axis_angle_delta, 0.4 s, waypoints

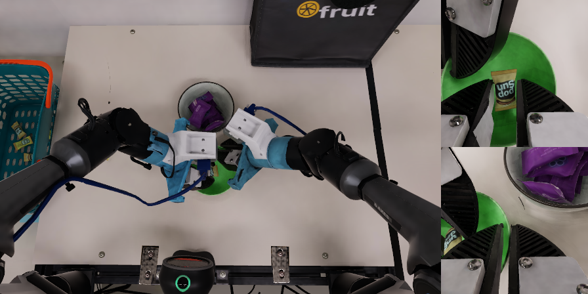R 286 -27 194, 22 64 -74, 85 -49 -17, 7. L 239 8 199, -10 -55 -83, -99 2 11, 22. Camera 109 -25 847, 27 1 -96, 0 -100 -1

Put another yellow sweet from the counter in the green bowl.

right position: 0.0 0.0 0.0; rotation: 0.29 0.63 -0.72 0.1; gripper: 0.0
left position: 0.0 -0.1 0.1; rotation: -0.89 -0.45 0.06 0.1; gripper: 3.3
